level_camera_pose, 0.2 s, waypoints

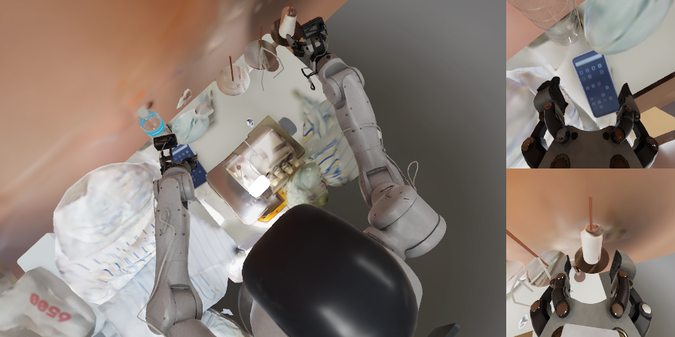R 142 1031 655, -49 21 85, 87 0 50, 74. L -245 1206 278, -12 84 53, 97 -1 23, 96. Camera 1269, 0 98 20, 100 0 0
R535758414451521585587500550074 L439801319488584553597499523096

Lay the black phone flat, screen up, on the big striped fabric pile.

R535758414451521585587500550075 L440803321478585547591501542100
